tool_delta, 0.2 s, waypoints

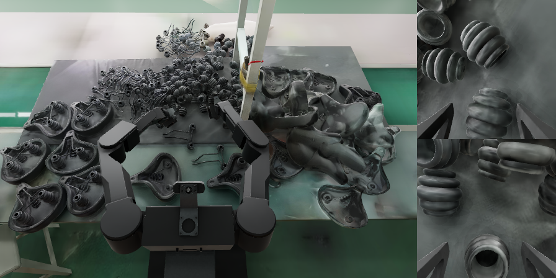R 56 1119 857, -19 85 49, 93 1 35, 75. L -196 1121 821, 27 79 55, 53 35 -77, 64. Camera 1166, 1 86 51, 100 -1 0

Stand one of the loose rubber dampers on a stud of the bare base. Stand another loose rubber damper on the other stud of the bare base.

R489502506499498499502 L493503507500499500501
